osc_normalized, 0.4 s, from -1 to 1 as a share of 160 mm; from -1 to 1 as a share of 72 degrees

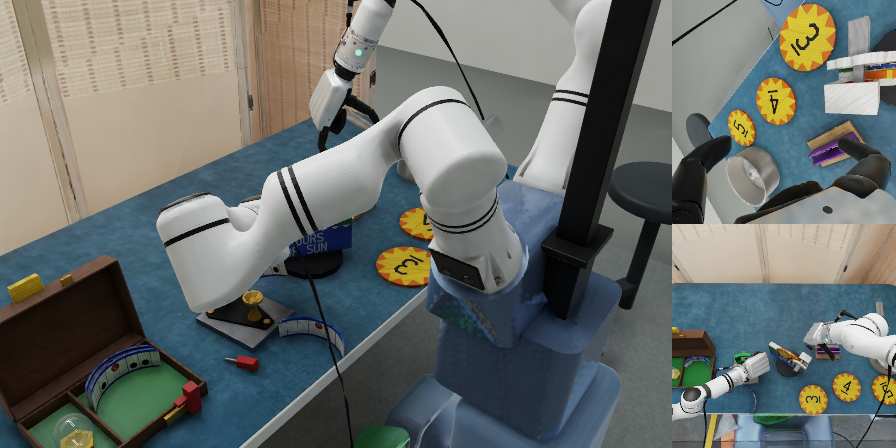R 405 -162 234, -41 -36 -84, 57 62 -54, 96, tips -1 72 142, -9 154 157, -18 81 95, -35 85 84, -51 84 72. L 401 99 92, 26 15 -95, 29 -95 -7, 18, tips 1 93 120, 20 112 155, 26 76 99, 42 76 86, 54 81 69. Camera -267 719 762, 53 -65 -55, -77 -63 0

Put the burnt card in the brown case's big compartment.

[0.000, 0.000, 0.000, 0.000, 0.000, 0.000, -0.99, 0.000, 0.000, 0.000, 0.000, 0.000, 0.000, 0.000, 0.000, 0.000, 0.000, 0.000, 0.000, 0.000, 0.000, 0.000, 0.101, 0.059, -0.027, 0.073, 0.005, 0.200, 0.53, 0.000, 0.000, 0.000, 0.000, 0.000, 0.000, 0.000, 0.000, 0.000, 0.000, 0.000, 0.000, 0.000, 0.000, 0.000]
